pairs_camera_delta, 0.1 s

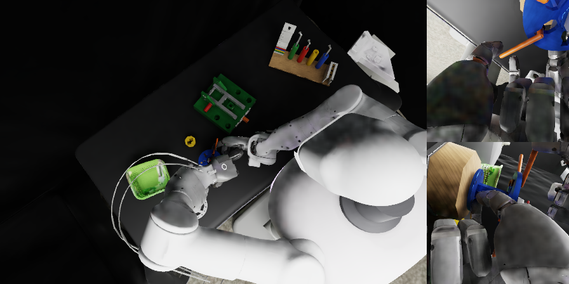R 2 72 1155, -71 67 22, 44 66 -61, 0, tips -36 -92 188, -35 -96 188, -22 -78 94, -2 -80 88, 17 -86 79. L 46 134 1099, 1 21 98, 76 -64 14, 20, tips -50 82 189, -49 111 190, -27 82 91, -7 83 86, 12 89 76. Camera 1208, -1 -20 -98

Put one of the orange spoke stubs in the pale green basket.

R: position x=+0 y=+0 z=+0 thumb thumb_x=+0 thumb_y=+0 thumb_z=+0 | L: position x=+0 y=+0 z=+0 grip=-1
